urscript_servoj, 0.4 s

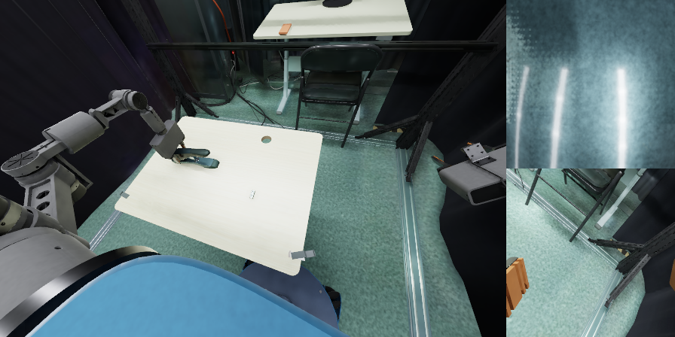R joints 5 36 -99 31 34 25, 641 -282 190, 84 25 -48, 50 -71 50, 68. L joints -6 22 -59 89 -79 88, 451 622 42, 0 0 -100, 98 18 0, 68. Base. Head 27 60. Camera 185 27 624, 44 34 -83, 42 -90 -15
servoj([0.0877, 0.6272, -1.7344, 0.5452, 0.6002, 0.4403]) # right
rq_move(0) # right
servoj([-0.1063, 0.3916, -1.0305, 1.5470, -1.3830, 1.5441]) # left
rq_move(1) # left
set_base([0.000, 0.000, 0.0000])
set_head([0.4689, 1.0475])

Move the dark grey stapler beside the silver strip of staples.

servoj([-0.0555, 0.4164, -0.9976, 1.5377, -1.3332, 1.5536]) # left
rq_move(25) # left
set_base([0.000, 0.000, 0.0004])
set_head([0.4681, 1.0456])
